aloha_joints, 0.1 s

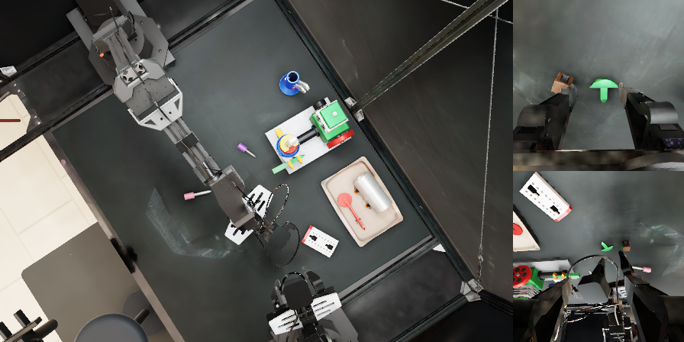R joints -4 -52 52 -7 55 8, 43 -246 195, 11 56 -82, -99 17 -2, 58. L joints 2 42 -26 4 70 -20, 36 -78 35, 4 -9 -99, 92 39 0, 50. Camera 92 -31 1059, 2 3 -100, 84 -55 0
[0.038, 0.734, -0.455, 0.072, 1.227, -0.353, 0.74, -0.062, -0.905, 0.915, -0.124, 0.962, 0.132, 0.86]

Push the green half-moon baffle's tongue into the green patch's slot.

[0.059, 0.765, -0.490, 0.066, 1.226, -0.346, 0.73, -0.062, -0.905, 0.915, -0.124, 0.962, 0.132, 0.85]
